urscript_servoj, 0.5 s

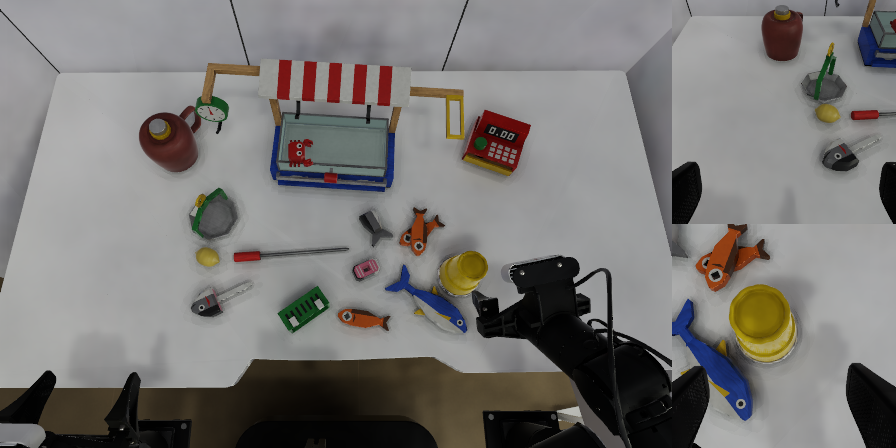R joints 21 52 -36 -9 46 14, 222 -245 138, 53 12 -84, 20 -98 -1, 77. L joints -2 1 -30 0 63 -1, 110 303 195, 86 -4 -51, -3 -100 2, 100. Camera 127 2 757, 31 -1 -95, -2 -100 0
servoj([0.3630, 0.9097, -0.6332, -0.1494, 0.8006, 0.2498]) # right
rq_move(57) # right
servoj([-0.0353, 0.0103, -0.5199, 0.0056, 1.0972, -0.0194]) # left
rq_move(0) # left

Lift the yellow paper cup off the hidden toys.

servoj([0.3915, 1.0503, -0.6434, -0.1723, 0.7020, 0.2873]) # right
rq_move(59) # right
